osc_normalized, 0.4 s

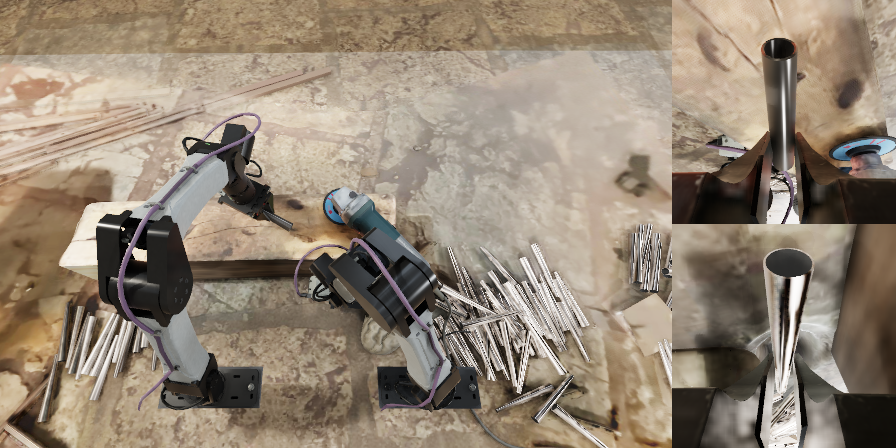R 230 -110 -120, 23 -10 -97, 97 -9 24, 15. L 383 135 70, 12 -4 -99, 87 -47 13, 18. Camera 11 -44 808, 42 1 -91, 0 -100 -1

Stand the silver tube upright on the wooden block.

[0.003, 0.001, 0.000, 0.003, -0.003, 0.000, 1.00, -0.009, 0.002, -0.001, 0.002, -0.002, -0.007, 1.00]
